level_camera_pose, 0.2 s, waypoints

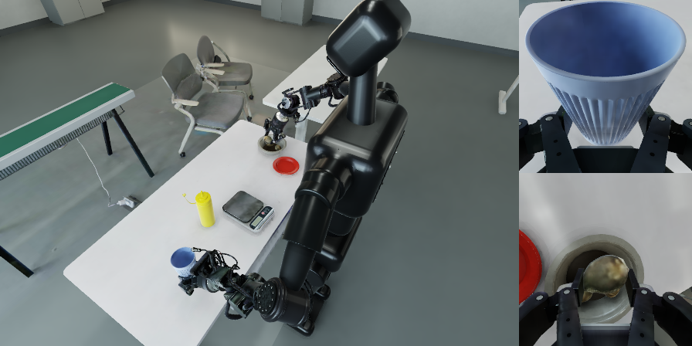R 52 912 1162, -36 93 13, -60 -33 73, 49. L -250 931 443, -70 55 45, 57 5 82, 65. Camera 1010, 0 71 71, 100 0 0
R513728541464593513440467573049 L438733361430555545557505582065

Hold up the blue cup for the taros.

R513716531458591503446472579007 L443724369439559552572515568024
